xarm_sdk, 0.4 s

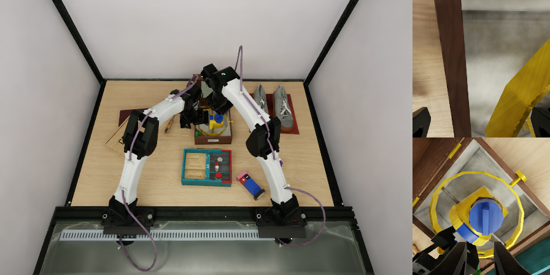R 420 -62 167, 19 -1 -98, -69 -71 -13, 24. L 427 28 44, 9 -31 -95, 0 -95 32, 89. Camera -179 -1 961, 50 -1 -86, 0 -100 1
right.set_servo_cartesian([420.3, -62.1, 167.0, -172.6, -8.1, -45.3])
right.set_gripper_position(219)
left.set_servo_cartesian([427.0, 28.4, 44.4, 161.6, -4.9, 1.6])
left.set_gripper_position(817)

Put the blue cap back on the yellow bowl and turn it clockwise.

right.set_servo_cartesian([421.8, -66.3, 162.8, -173.5, -8.7, -45.0])
right.set_gripper_position(227)
left.set_gripper_position(818)
